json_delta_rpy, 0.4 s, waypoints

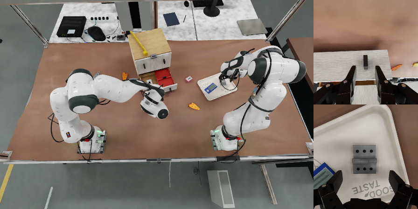R 464 -610 43, 0 0 -100, 0 -100 0, 88. L 276 36 104, 67 21 -71, -26 97 3, 36. Camera -274 -8 1192, 41 1 -91, -1 -100 -2

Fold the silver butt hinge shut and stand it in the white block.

{"right": {"position": {"x": 5.2, "y": 1.3, "z": -35.4}, "rotation": {"roll": 0.0, "pitch": 0.1, "yaw": 0.1}}, "left": {"position": {"x": 0.0, "y": 0.1, "z": 0.0}}}
